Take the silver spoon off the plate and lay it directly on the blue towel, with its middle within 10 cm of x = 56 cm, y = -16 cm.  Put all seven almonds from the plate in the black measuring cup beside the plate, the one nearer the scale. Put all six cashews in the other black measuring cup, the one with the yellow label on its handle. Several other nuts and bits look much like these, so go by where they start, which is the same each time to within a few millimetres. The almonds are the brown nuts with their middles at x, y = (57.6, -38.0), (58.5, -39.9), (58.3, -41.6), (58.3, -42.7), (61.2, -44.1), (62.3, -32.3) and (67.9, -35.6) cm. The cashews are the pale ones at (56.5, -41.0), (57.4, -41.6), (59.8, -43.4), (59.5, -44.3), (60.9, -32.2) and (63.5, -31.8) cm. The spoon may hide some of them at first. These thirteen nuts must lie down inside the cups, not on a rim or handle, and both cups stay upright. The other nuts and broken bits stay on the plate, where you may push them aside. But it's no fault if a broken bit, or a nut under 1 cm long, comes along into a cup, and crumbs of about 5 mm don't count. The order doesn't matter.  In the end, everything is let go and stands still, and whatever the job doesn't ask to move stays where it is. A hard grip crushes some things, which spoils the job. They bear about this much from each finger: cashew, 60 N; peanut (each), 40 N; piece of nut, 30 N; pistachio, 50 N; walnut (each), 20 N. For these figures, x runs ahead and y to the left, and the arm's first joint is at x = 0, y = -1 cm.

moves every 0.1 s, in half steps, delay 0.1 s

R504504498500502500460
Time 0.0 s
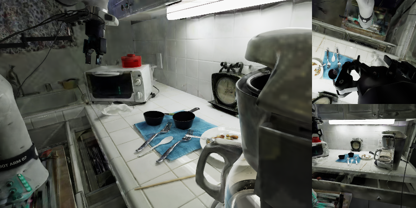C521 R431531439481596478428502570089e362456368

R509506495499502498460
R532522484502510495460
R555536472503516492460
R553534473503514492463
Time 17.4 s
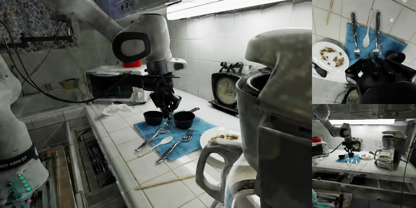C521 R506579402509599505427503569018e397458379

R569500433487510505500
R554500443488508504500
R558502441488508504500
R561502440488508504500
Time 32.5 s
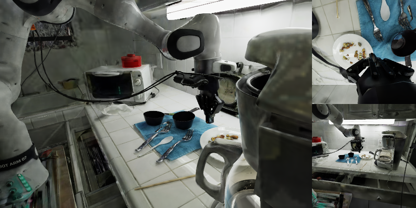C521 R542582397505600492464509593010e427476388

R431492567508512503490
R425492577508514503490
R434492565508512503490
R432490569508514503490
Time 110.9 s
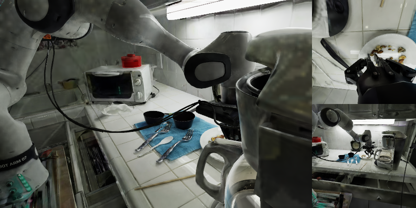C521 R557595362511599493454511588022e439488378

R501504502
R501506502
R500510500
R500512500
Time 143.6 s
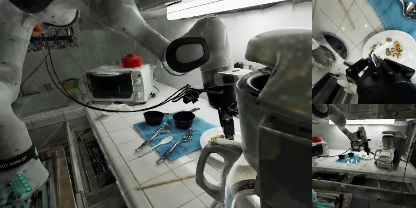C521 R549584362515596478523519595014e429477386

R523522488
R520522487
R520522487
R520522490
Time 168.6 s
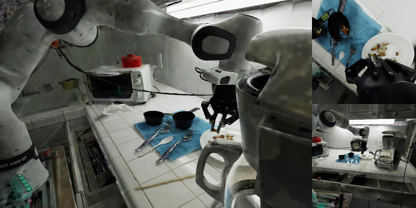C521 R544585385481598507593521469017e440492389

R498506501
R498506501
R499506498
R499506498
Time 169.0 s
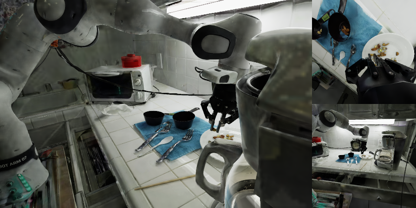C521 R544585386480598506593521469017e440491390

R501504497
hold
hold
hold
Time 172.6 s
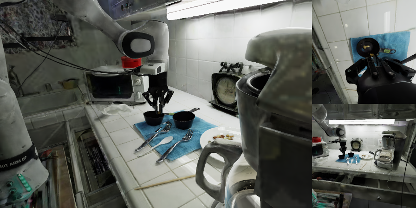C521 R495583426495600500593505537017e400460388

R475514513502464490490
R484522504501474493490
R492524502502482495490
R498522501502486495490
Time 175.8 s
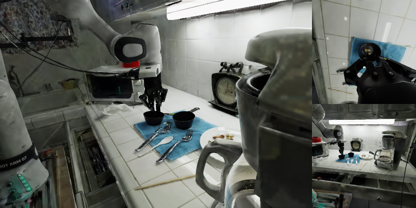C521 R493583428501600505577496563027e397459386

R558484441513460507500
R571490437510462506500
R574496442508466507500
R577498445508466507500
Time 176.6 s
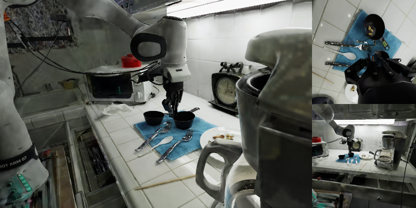C521 R512581412497598518551486585022e408463386

R581498447509468504500
R583498447511468503500
R584498448511468503500
R583498451511468503500
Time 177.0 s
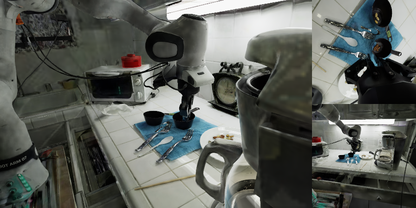C521 R524581403495597523537480591022e417468386

R580500455511468503500
R575500462510470502500
R567502468510474502500
R555500476508476503500
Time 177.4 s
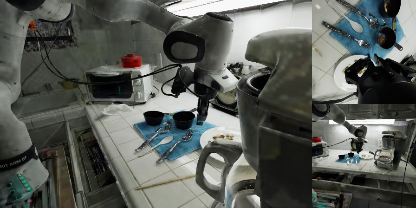C521 R535582395493596528523474594022e427475384

R545502484506480504500
R537504490505484504500
R529504496504488503500
R524504499502490504500
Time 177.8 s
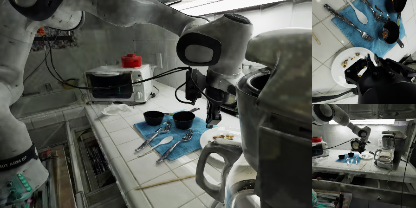C521 R541583391492595531514471595022e433481382

R520502499502492504500
R517500498503492505500
R514500497503494505500
R513502498501496506500
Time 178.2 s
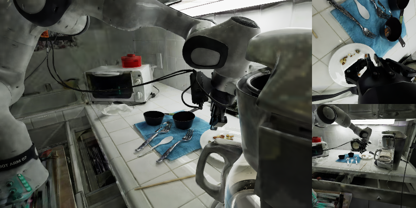C521 R545585391491594532511469594022e436485382

R509500500500496504500
R504496503498496505500
R500494504498498505500
R497492504498498505500
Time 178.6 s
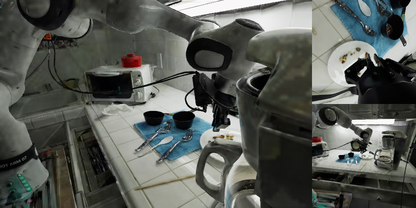C521 R546586391491594532510469594022e438487381

R496490502498498505500
R496492500498498505500
R497492499
R498496496
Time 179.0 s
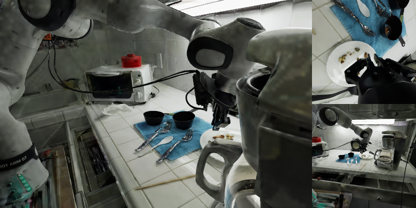C521 R546585391490594533509468594022e439487381

R499500494
R499502494
R499502494
R497502495
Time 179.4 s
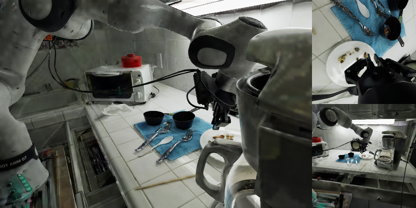C521 R546585391489594533509468594022e439488381

R497500495
hold
hold
hold
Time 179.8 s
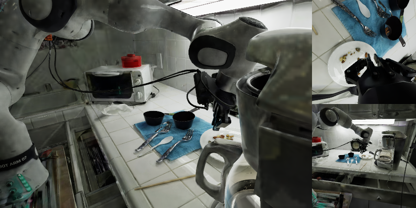C521 R546585391489594532509469595022e439488381

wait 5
R496500500
R492504497
R487510493
R485516492
R487520493
R491524496
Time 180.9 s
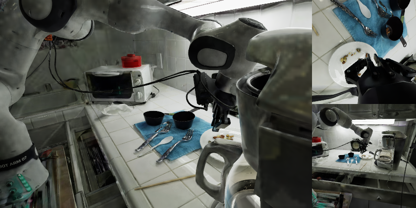C521 R545586390488594531510470595022e439488381

R496524497
R501526497
R505530497
R508532498
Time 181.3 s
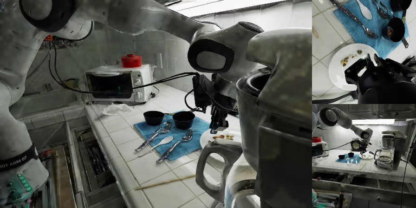C521 R544588390487594531511470595022e439488381

R509528500
R511528499502500495500
R512528501502498495500
R512524501504498494500
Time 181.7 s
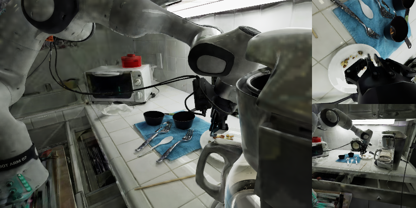C521 R544590389486594531511471595022e440489381

R514522502503498492500
R514520502503498492500
R515516503503498492500
R513514504504498494500
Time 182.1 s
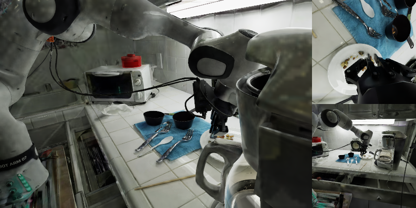C521 R544592389486594530511471595022e440490381

R513514504504498494500
R513512504504498494500
R513512504504498494500
R512510505504498494500
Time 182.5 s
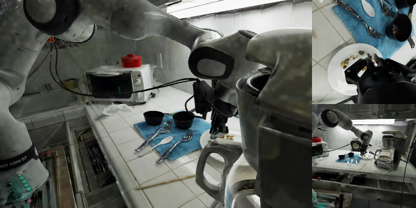C521 R544592389486594530511471595022e440490381

R507508505504498495500
R505504504
hold
hold
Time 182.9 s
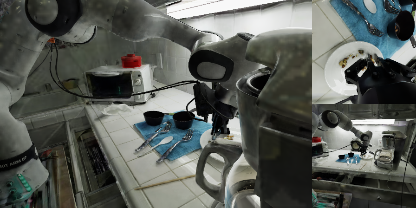C521 R545594390488594531509470595022e441491382

hold
hold
R496498502
R496498502
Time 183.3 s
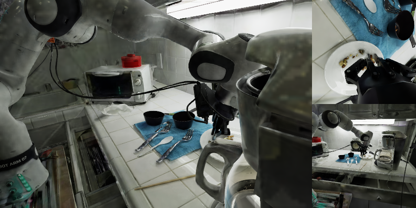C521 R546594389488594532509469595022e441491381

R496498502
hold
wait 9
R500502500
R500506500
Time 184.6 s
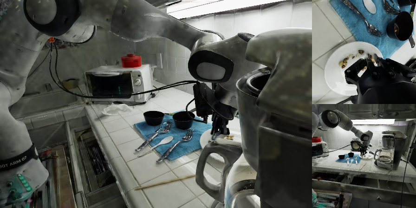C521 R545594390488594532509469595022e441490381

R500512500
R502516499
R503514501
R503512501
R503512501499500498478
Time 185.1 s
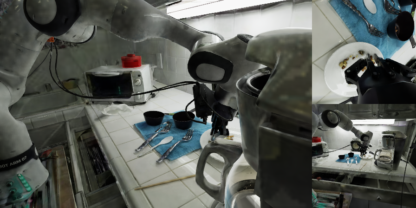C521 R545594390488594532510469595022e441490381

R503514501499500498478
R503514501500500500482
R501514502500500500491
R501514502500500500491
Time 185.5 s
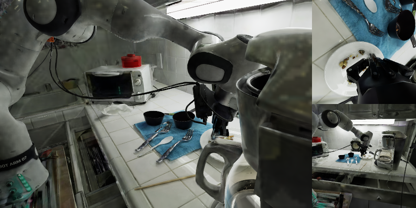C521 R545595389489594532510469595009e441490381

R501514502500500500491
R499512503
R499512503
R499496503
R499480503
R499460503
R499440503
R498436501
R495442498
R491458496
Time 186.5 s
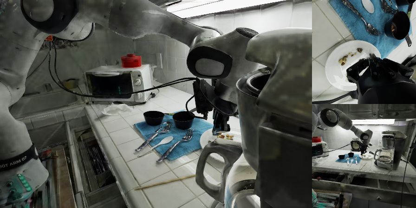C521 R546590390491594532509468594009e439488381

R490474494499500507491
R489484492497500508491
R489486492497500508491
R491486491496502506491
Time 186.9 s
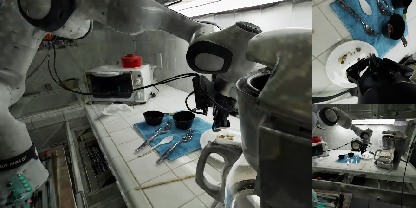C521 R546587391491594533508468594009e439487381

R493486490496502506491
R495486491496502506491
R497488490
R501492493
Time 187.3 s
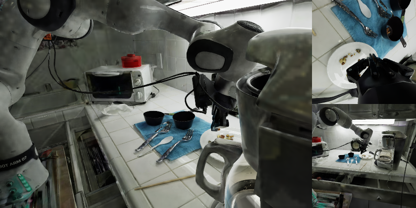C521 R545586390489594533509468594009e439487381

R502498495
hold
R502504499
R502504499
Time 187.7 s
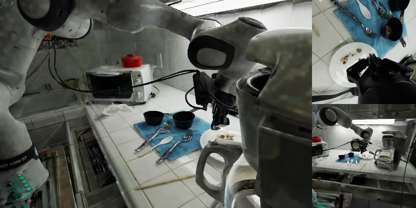C521 R545585390488594532510469595009e439487381

R503504501
R503504501
R503504501
R503504501
R503504501
R503504501
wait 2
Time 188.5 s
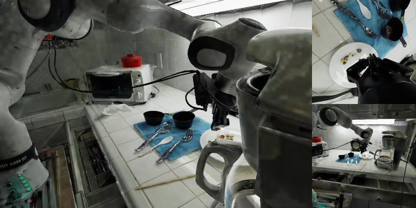C521 R545586390488594532510469595009e439487381

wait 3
R497492504499498498491
R493484508496498497491
R474474529492494493491
R456466550487490491491
R454468550487490491491
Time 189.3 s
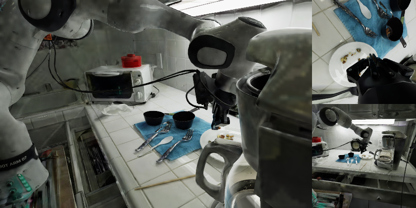C521 R545585391488595530508471595009e438487382

R440474558486492489491
R431486558486492489491
R424494557485492488491
R416496563485492488491
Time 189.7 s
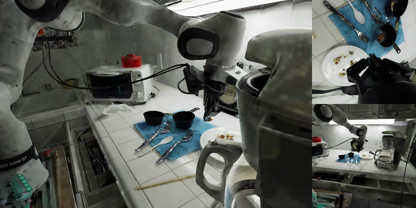C521 R540581401490597522501478597009e432480386

R412496565485492488491
R413494562486492489491
R414494560485490488491
R420494554484488486491
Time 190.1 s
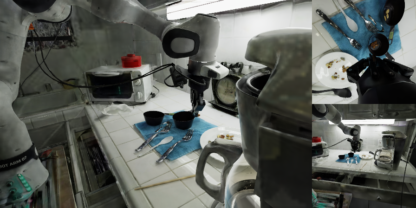C521 R531581412492599514495486599009e424474390

R436496537487490488491
R450508521487490488491
R465518507485488488491
R474530498487492488491
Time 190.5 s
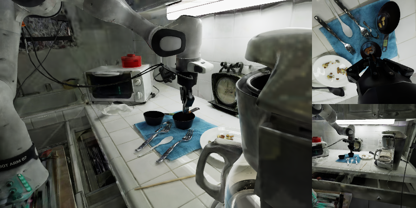C521 R524582418495600505489494599009e418470393

R479534498491494491491
R483532497496496493491
R487528496497498495491
R491526496
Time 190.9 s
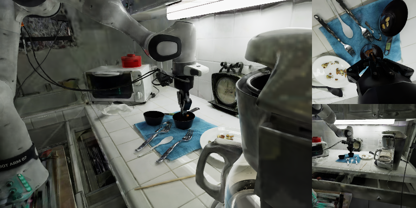C521 R522586418497600501486499599009e417470394

R492526497499498494491
R495526498499498494491
R494526501
R494522501
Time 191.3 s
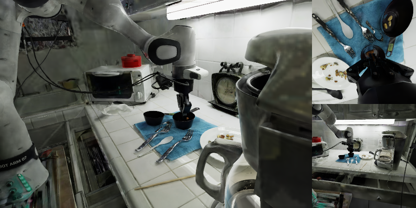C521 R522589418498600500486500599009e418471394

R492516502500498496514
R493510504500498496510
R493506504500498496510
R493506504
